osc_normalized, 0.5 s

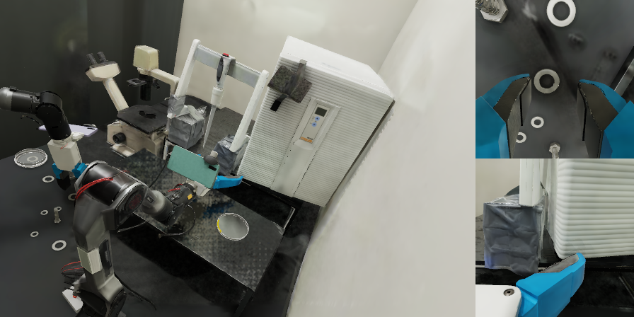R 517 -300 214, 100 -5 -6, -5 -100 1, 157. L 261 100 49, 17 -2 -99, 35 -94 8, 47. Camera -242 -525 782, 82 19 -54, 38 -88 27

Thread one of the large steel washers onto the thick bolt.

[0.000, 0.000, 0.000, 0.000, 0.000, 0.000, -1.00, -0.019, 0.023, -0.116, 0.051, 0.080, 0.000, 0.42]
